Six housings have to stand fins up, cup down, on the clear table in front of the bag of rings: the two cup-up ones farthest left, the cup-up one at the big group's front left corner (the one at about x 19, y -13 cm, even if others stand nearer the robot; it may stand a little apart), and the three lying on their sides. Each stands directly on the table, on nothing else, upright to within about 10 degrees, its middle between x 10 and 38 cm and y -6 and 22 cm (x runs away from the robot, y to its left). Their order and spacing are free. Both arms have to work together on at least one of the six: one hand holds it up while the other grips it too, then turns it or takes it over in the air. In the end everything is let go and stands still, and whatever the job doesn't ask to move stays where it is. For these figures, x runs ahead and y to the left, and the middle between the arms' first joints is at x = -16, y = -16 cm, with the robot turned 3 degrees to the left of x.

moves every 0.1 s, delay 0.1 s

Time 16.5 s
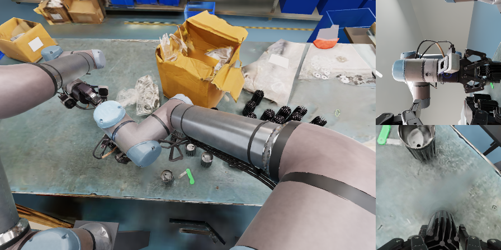C561 R450676313500600500424500435048 L423638348578484440512599490066

R500503500
R500503500
R500503500
R500503500
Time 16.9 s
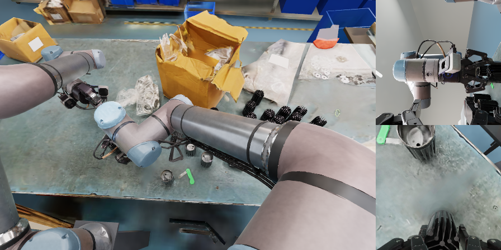C561 R450677313500600500424500435048 L423638348578484440512599490066

R500503500
R500502500
R500500500
hold
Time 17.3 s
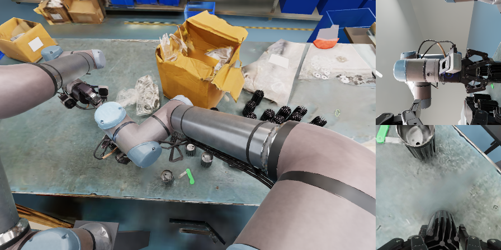C561 R450678313499600500424500435048 L423638348578484440512599490066

R500499500
R500498500
R500498500
R500498500500500500518
R500498500500500500518
R500498500500500500518
R500498500500500500518
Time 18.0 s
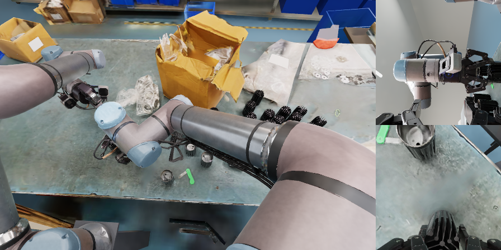C561 R450678313500600500424500435050 L423638348578484440512599490066

R500489500500500500514
R500482500
R502467503
R503456506
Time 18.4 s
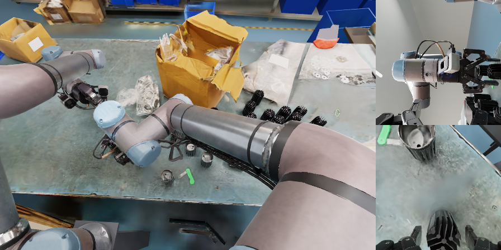C561 R450676313500600500424500435066 L423638348578484440512599490066

R513457520500502500500
R521461534500503500500
R534468556500505500500
R545473573500506500500
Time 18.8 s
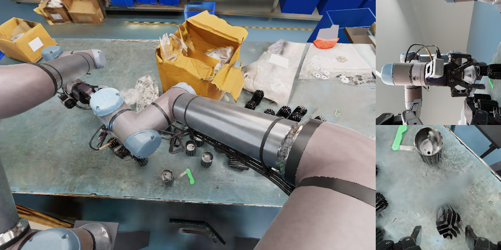C561 R453666317500600500424500436066 L423638348578484440512599490066

R552476583500507500500
R555478589500508500500
R549482578501507500500
R542485566501506500500
